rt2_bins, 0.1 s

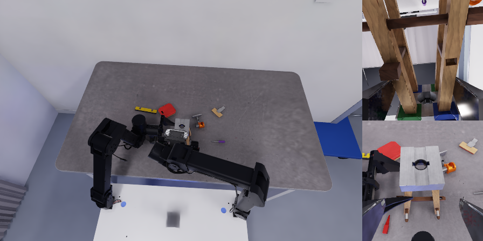R 245 -17 202, 77 -7 -63, -9 -100 0, 86. L 328 7 111, -2 -100 0, 100 -2 9, 64. Camera -108 -41 973, 50 3 -86, 5 -100 0

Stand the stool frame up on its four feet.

0 128 128 128 128 128 128 0 128 128 128 128 128 128 187
